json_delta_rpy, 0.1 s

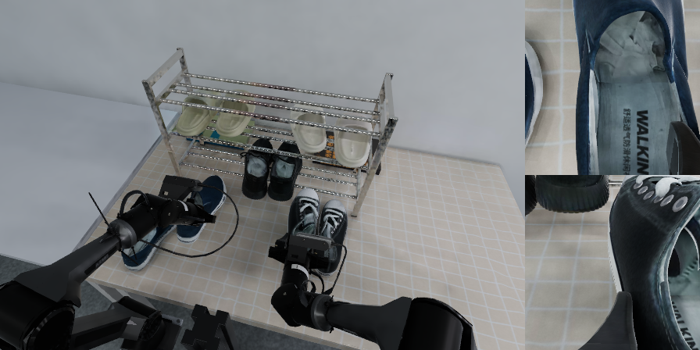R 285 -21 122, 90 2 -43, 4 -100 3, 70. L 281 268 135, 53 -6 -85, -2 -100 6, 10. Camera -96 -20 789, 65 18 -74, 27 -96 0

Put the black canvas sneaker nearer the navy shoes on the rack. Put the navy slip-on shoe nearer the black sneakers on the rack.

{"right": {"rotation": {"roll": 0.0, "pitch": 0.0, "yaw": -0.2}, "grip": 0.30}, "left": {"rotation": {"roll": 0.0, "pitch": 0.2, "yaw": -0.1}, "grip": 0.00}}
